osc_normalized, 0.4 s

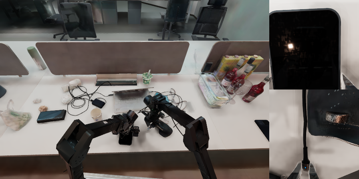R 348 -26 39, -18 13 -98, -67 -74 3, 10. L 315 120 16, 28 -1 -96, -2 -100 0, 82. Camera -52 51 815, 69 4 -73, 7 -100 1

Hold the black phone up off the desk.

[0.015, 0.014, 0.007, -0.004, 0.006, -0.121, 1.00, -0.042, -0.003, -0.004, -0.051, -0.186, -0.424, 0.05]
